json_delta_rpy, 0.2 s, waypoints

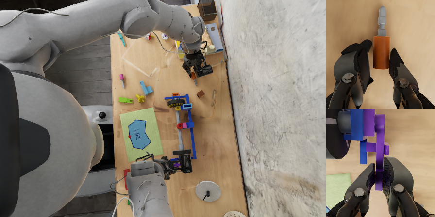R 337 -114 51, 42 2 -91, 3 -100 -1, 9. L 494 308 17, 12 -46 -88, -97 -25 0, 20. Camera 310 -26 949, 2 19 -98, 99 -10 0

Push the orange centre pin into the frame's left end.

{"right": {"position": {"x": 0.4, "y": -0.5, "z": -0.1}, "rotation": {"roll": 0.1, "pitch": 0.4, "yaw": 0.1}, "grip": 0.00}, "left": {"position": {"x": 0.0, "y": 0.0, "z": 20.0}, "rotation": {"roll": -0.2, "pitch": -0.2, "yaw": 0.2}, "grip": 0.00}}
